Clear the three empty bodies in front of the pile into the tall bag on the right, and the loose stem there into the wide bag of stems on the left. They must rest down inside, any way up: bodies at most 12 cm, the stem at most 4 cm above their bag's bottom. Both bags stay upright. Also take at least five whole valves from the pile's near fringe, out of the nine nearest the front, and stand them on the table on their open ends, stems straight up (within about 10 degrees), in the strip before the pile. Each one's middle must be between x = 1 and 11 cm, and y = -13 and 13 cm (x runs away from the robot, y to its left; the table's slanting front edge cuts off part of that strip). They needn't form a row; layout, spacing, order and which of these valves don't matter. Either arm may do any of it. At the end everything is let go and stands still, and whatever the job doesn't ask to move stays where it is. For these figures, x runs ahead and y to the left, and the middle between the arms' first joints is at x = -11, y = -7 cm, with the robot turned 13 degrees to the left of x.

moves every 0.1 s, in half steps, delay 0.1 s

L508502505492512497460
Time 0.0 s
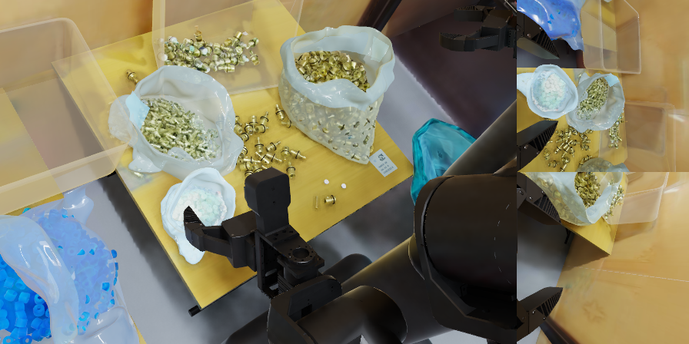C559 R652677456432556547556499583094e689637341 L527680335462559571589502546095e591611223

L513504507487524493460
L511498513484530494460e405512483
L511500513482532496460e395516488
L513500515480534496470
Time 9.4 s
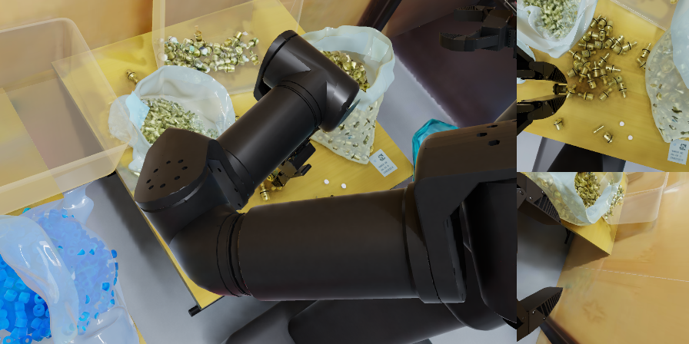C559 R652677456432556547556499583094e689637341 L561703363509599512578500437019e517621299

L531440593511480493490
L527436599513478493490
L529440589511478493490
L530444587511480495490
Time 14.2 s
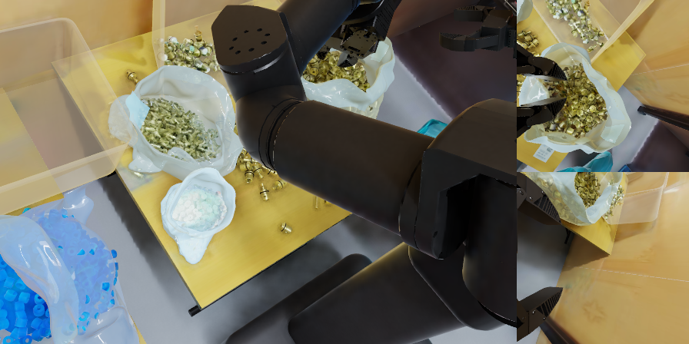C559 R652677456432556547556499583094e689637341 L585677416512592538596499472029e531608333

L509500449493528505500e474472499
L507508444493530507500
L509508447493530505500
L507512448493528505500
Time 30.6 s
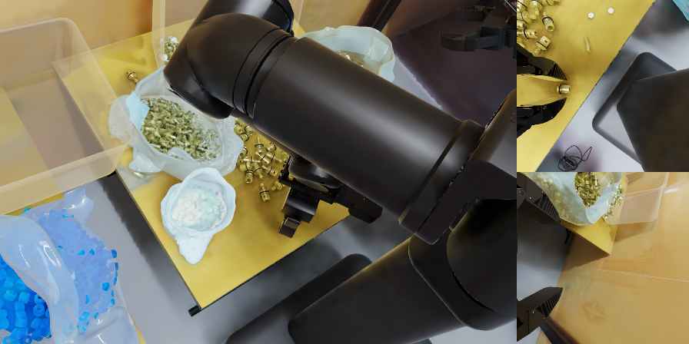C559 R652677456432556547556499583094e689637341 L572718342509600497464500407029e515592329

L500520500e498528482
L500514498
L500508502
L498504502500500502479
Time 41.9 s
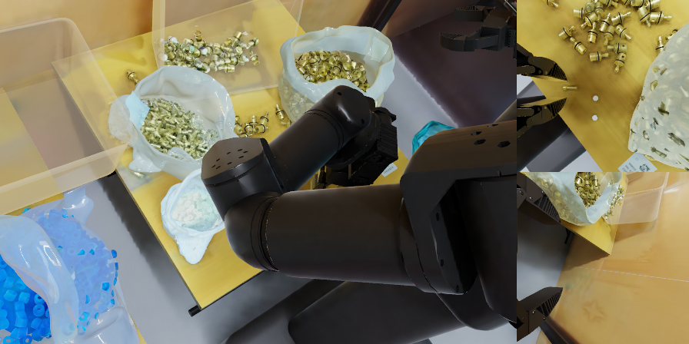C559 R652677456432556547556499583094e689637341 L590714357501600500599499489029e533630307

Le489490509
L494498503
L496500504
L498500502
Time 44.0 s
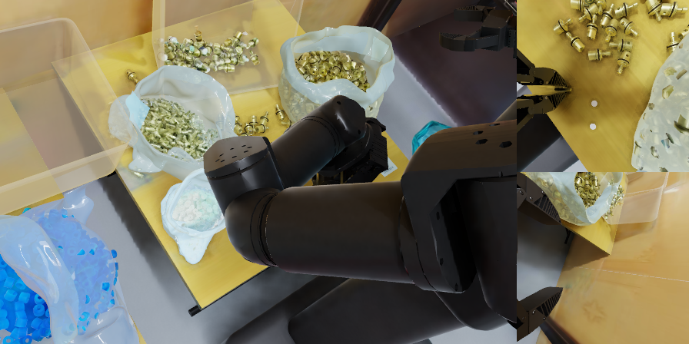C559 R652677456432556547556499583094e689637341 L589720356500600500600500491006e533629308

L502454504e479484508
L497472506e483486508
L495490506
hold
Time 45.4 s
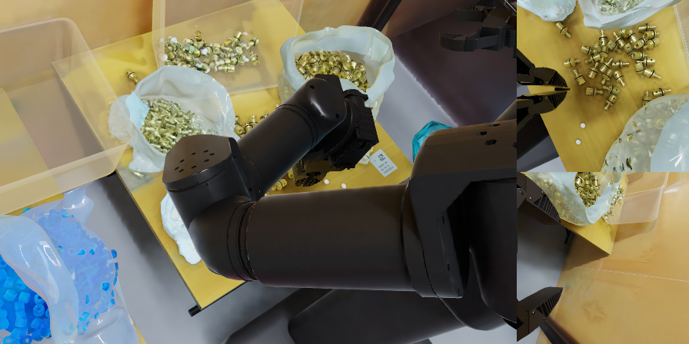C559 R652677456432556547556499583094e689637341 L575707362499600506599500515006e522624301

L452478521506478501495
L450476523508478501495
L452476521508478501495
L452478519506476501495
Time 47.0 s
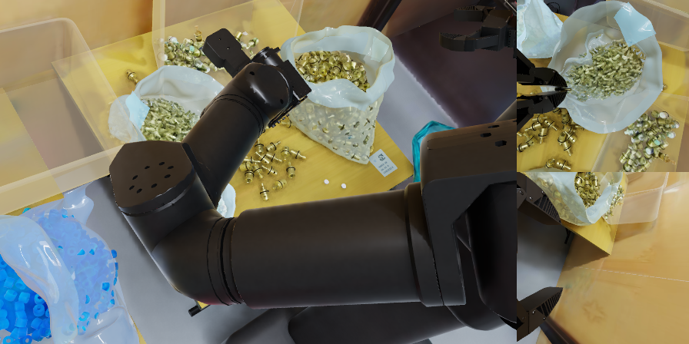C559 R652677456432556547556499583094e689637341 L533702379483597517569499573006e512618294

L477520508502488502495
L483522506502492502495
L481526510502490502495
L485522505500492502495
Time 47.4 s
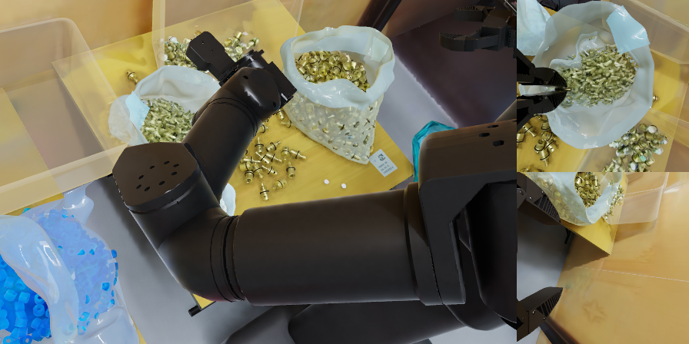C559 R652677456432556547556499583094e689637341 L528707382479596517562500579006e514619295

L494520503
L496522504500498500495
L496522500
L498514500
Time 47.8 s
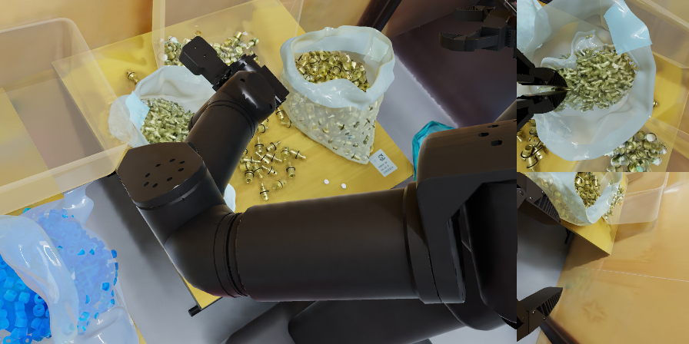C559 R652677456432556547556499583094e689637341 L525711382478596516559500580006e515620297

L500512500
L502514500
L502516498
L502518498
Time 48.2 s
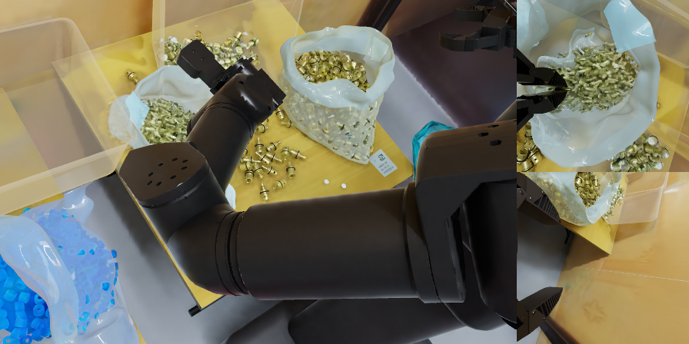C559 R652677456432556547556499583094e689637341 L525713383478596516559500581006e516621297

L504516498
L504508498
L502504500
hold
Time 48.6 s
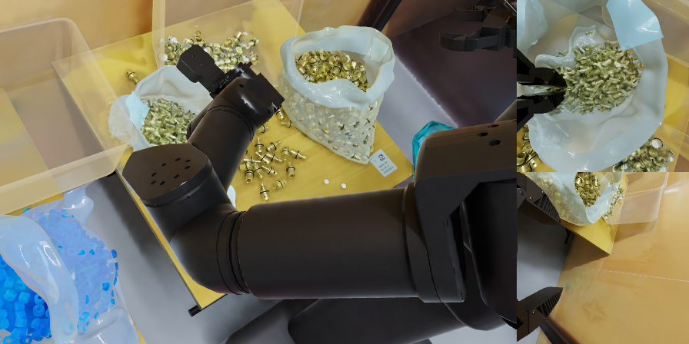C559 R652677456432556547556499583094e689637341 L525716382478596516559500580006e517621298

hold
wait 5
L500500498502498500514
L500500498502498500512
L500500498500500500509
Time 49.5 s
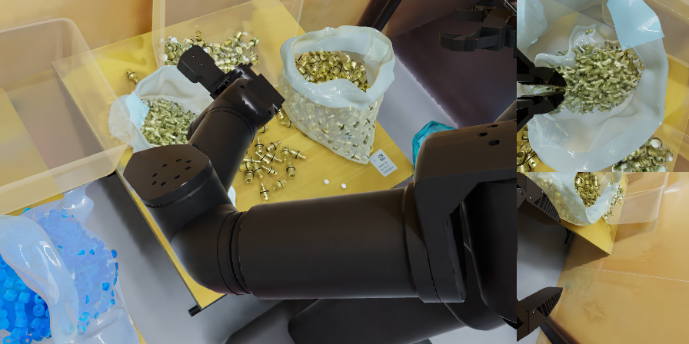C559 R652677456432556547556499583094e689637341 L525716382478596517559500581010e517622297

hold
L502474500
L502452498500502498500
L523428492497512492500
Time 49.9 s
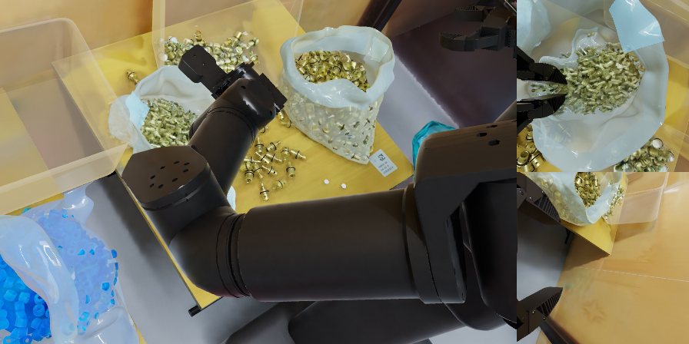C559 R652677456432556547556499583094e689637341 L526713381478596516559500581016e516621296

L540414480491520489500
L548426481491524489512
L548446479491524489512
L545480474491524489509
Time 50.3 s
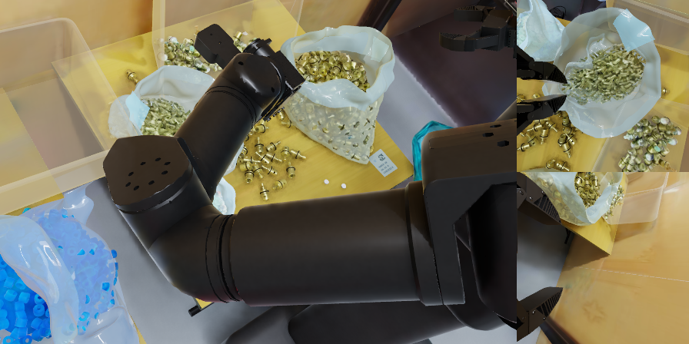C559 R652677456432556547556499583094e689637341 L534699377488599512570500571022e511616294

L542504478491522489500
L541522474489520491500
L540528478489520493500
L541532476489520493500
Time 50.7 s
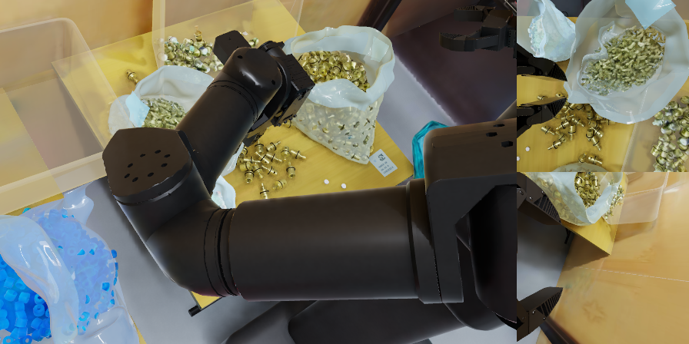C559 R652677456432556547556499583094e689637341 L543700371497600505581500559028e510615296

L539532476489520493500e505496527
L539532476489518493500e507496531
L534528479488518495500
L521518486492512497500
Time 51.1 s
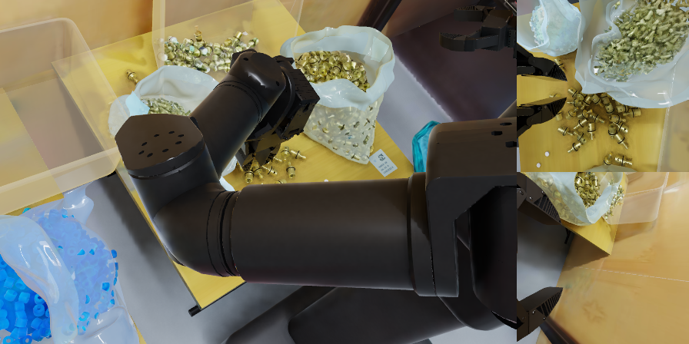C559 R652677456432556547556499583094e689637341 L552707366502600497588499547028e512615301

L519516490494510497500
L521518488492510497500
L523518486492510497500
L515512491496508498500
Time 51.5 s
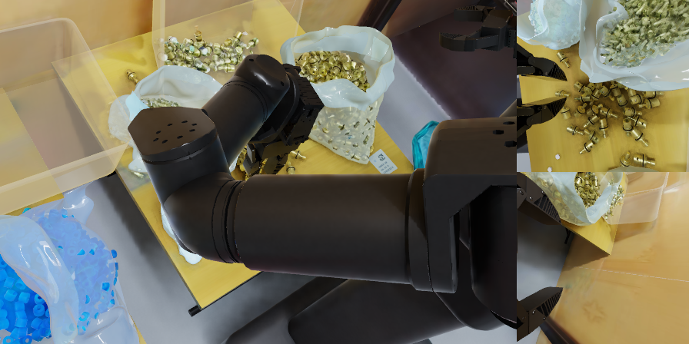C559 R652677456432556547556499583094e689637341 L557710363504600491592500540028e515616305

L511508493496506500500
L511508495496506500500
L513508495496506498500e502492518
L511508495496506500500e500492516
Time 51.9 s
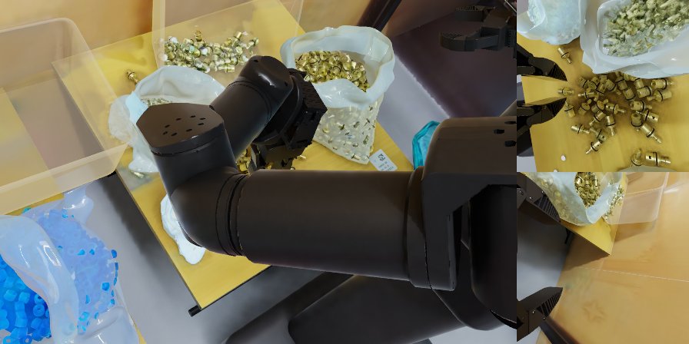C559 R652677456432556547556499583094e689637341 L559712362505599488594499535028e516617307

L507508495
L511508493498504500500
L507506495
L504504498
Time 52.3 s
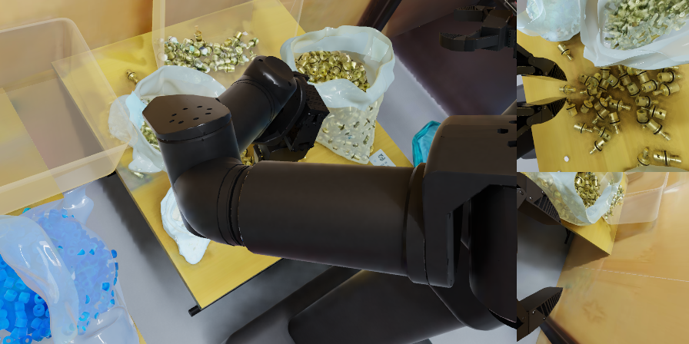C559 R652677456432556547556499583094e689637341 L561714361505599486594500533028e517616309

hold
hold
hold
L502512498
L502524498498498500500
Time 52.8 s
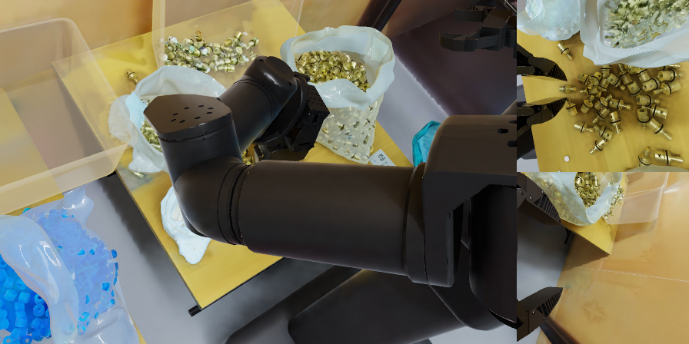C559 R652677456432556547556499583094e689637341 L561714361505599486595500532028e517616309

L502524496
L500518496
L500514498
L500516498
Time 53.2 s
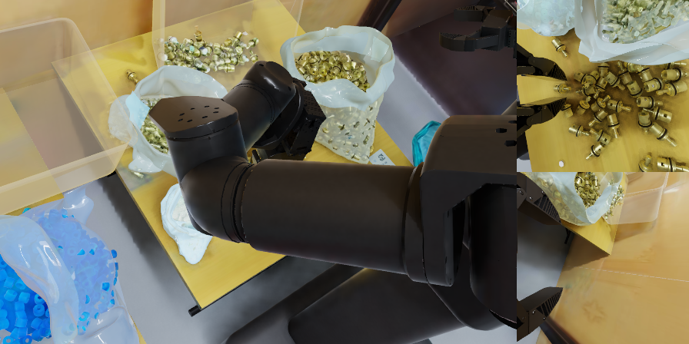C559 R652677456432556547556499583094e689637341 L561718361505599486594500533028e519618310

L502516498
L500514496
L502510498
L500508498
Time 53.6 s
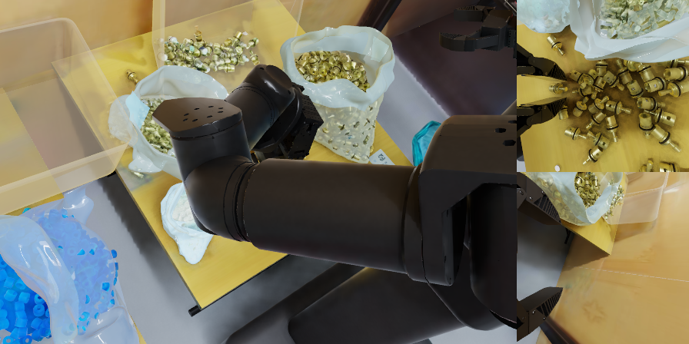C559 R652677456432556547556499583094e689637341 L561721361505599486594500533028e520618311

L502506498500500498480
L500504498500500500480
L500502498500500500486
L500500498500500500490
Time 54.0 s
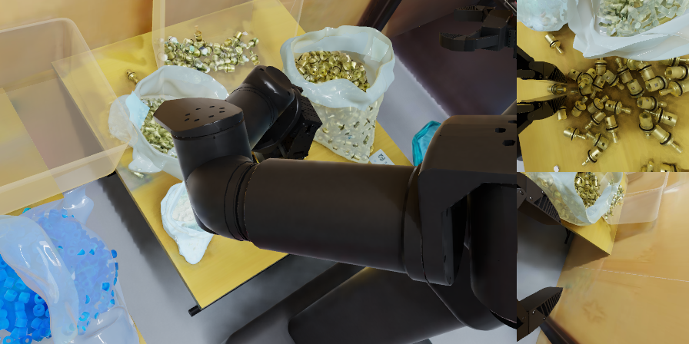C559 R652677456432556547556499583094e689637341 L561722361506599486594499533019e520618311

L500482498500500500490
L500464498500500500490
L500454504
L497452508
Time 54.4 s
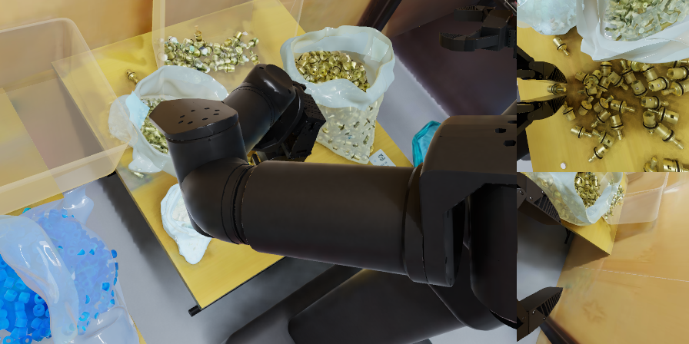C559 R652677456432556547556499583094e689637341 L562717360506599485594500533019e519618310

L497470506
L499490506
hold
hold
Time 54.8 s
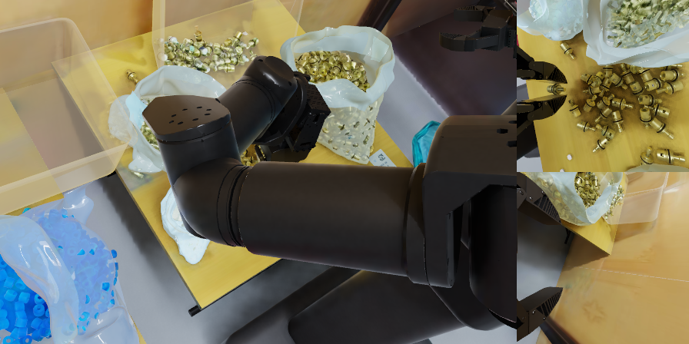C559 R652677456432556547556499583094e689637341 L562713360506599486594499533019e517616309

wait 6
L514500499510508503490
L526502499518518506490
L543504488522524504490
L548506487526526505490
L550506487528528503490
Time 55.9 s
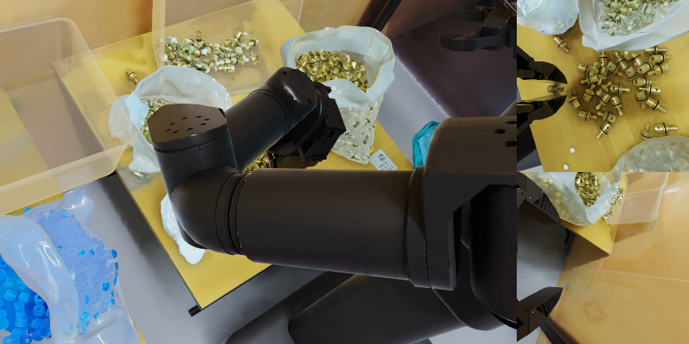C559 R652677456432556547556499583094e689637341 L566713362500600500598500521019e516618306

L550504487528528501490
L548504487530524501490
L548504485530522499490
L548506481528522497490
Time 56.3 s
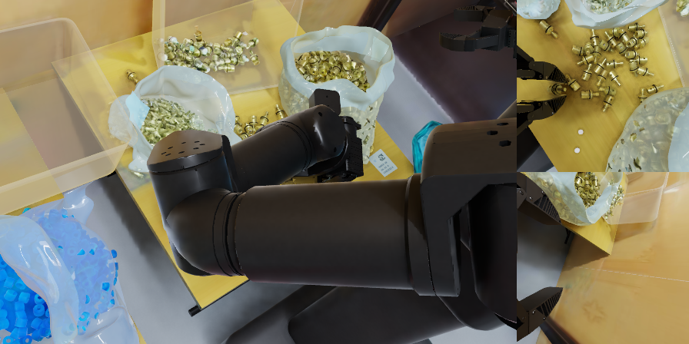C559 R652677456432556547556499583094e689637341 L575713362500597524600500502019e516620299

L544506484530522497490
L544506484532520497490
L544506482531518495490
L542506480531518493490
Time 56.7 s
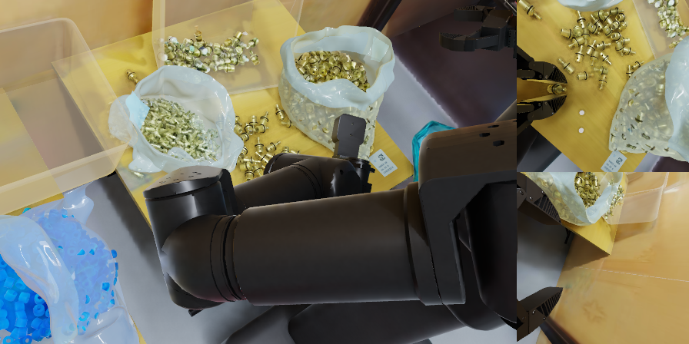C559 R652677456432556547556499583094e689637341 L583713362506588547599500487019e516622291

L538506482533516493490e509514445
L536508481533514491490e515518445
L534512479531512489490
L530512481531510491490
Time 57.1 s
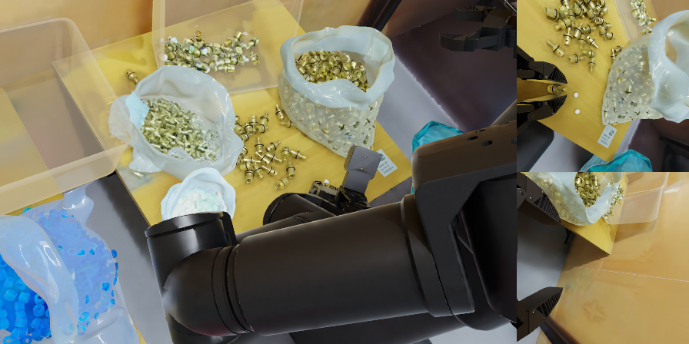C559 R652677456432556547556499583094e689637341 L591713362518571568597499475019e518625282

L530512481531510491490
L534512483531512489490
L532514485529512489490
L519514486517508494490
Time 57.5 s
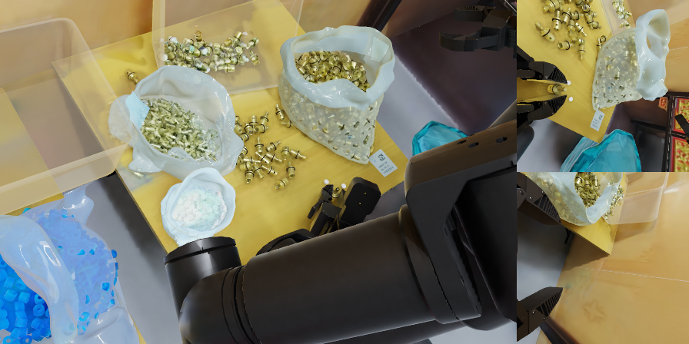C559 R652677456432556547556499583094e689637341 L597713361529549582594499467019e523629277

L513518487512504497490
L515512493515504495490
L517516490513506495490
L509512493506504497490
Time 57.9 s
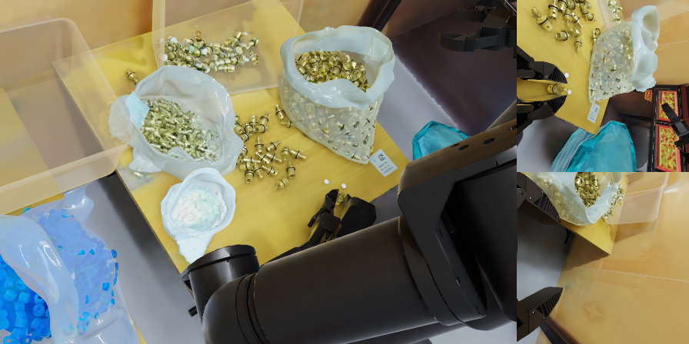C559 R652677456432556547556499583094e689637341 L601715360534538586593499464019e529633277

L505514494502502498490
L504514496502502498490
L507516495502502498490
L505512494
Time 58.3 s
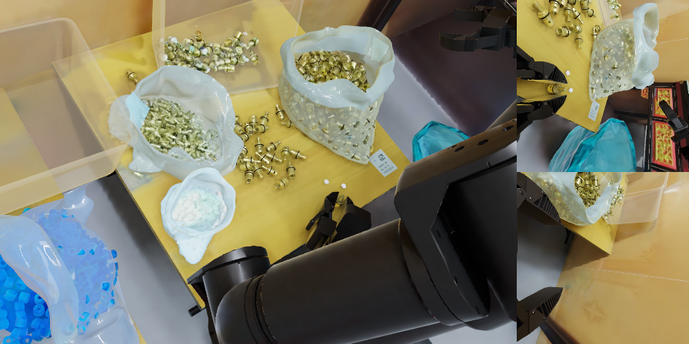C559 R652677456432556547556499583094e689637341 L601717360536535587593499462019e533635277

L505506494
L503502494
L504500496
L504500496
L504500496
L502502496
hold
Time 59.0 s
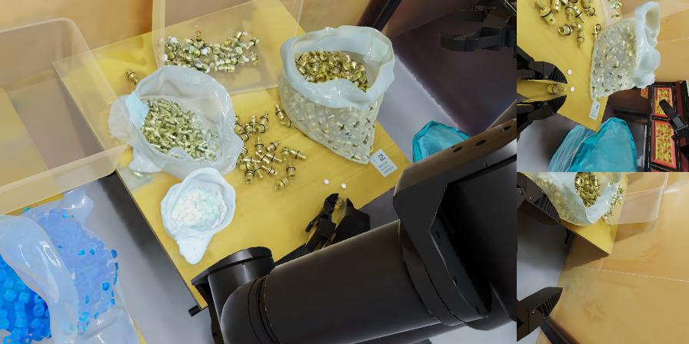C559 R652677456432556547556499583094e689637341 L602718359536534587592499462019e535636277

hold
hold
hold
L500500500500500500514
L500498500500500500512
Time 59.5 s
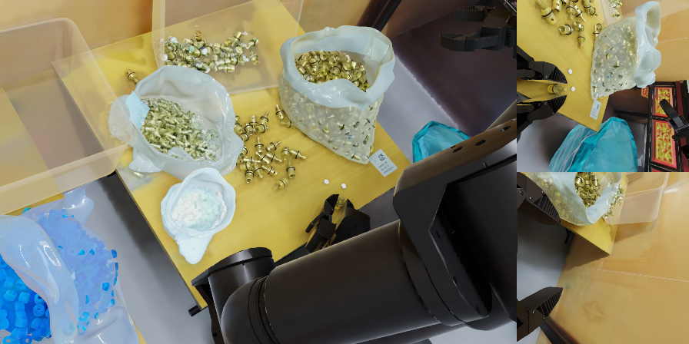C559 R652677456432556547556499583094e689637341 L602718359536534587592499462020e535636277

L500498500500500500509
hold
L495480493
L493458487
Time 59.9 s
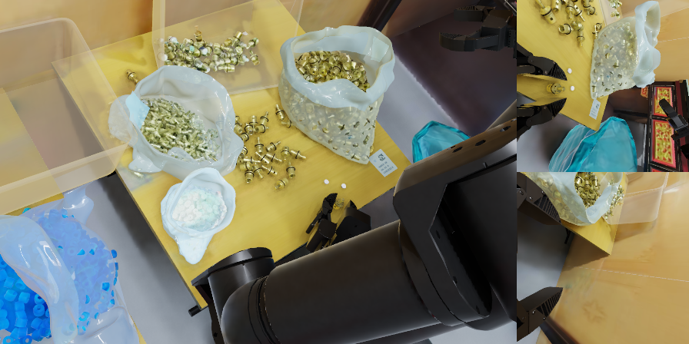C559 R652677456432556547556499583094e689637341 L602717359536534586592499462029e533635277

L478452494496506504500
L468456501489512505500
L450474515485516509500
L450490523481520510500
